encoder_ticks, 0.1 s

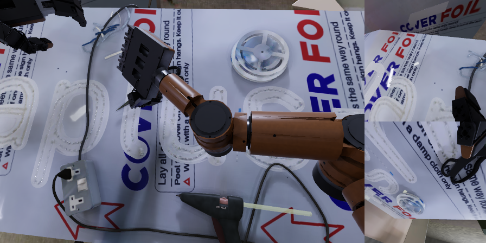R joints 150 -79 8 76 -21 -40 -128, 505 -60 46, 25 -37 -89, -94 -32 -13, 63, tips -95 -73 150, -112 -136 155, -89 -155 153, -37 -91 42, -19 -109 35. L joints -113 -64 -105 94 -75 -63 -110, 584 238 136, 14 25 -96, 90 -43 2, 98, tips -94 63 158, -137 165 149, -114 188 147, -37 91 41, -19 109 34. Camera 227 -194 558, 24 9 -97, 8 -99 -7
3752,1150,2140,2914,1807,1591,593,63,-95,-73,150,-112,-136,155,-89,-155,153,-37,-91,42,-19,-109,35,757,1319,852,3118,1191,1331,793,98,-94,63,158,-137,165,149,-114,188,147,-37,91,41,-19,109,34

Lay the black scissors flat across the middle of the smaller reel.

3732,1144,2140,2895,1775,1593,613,63,-95,-72,150,-113,-137,155,-89,-156,152,-38,-91,42,-19,-109,35,757,1319,852,3118,1191,1331,793,98,-94,63,157,-137,165,149,-115,188,147,-37,91,42,-19,109,34
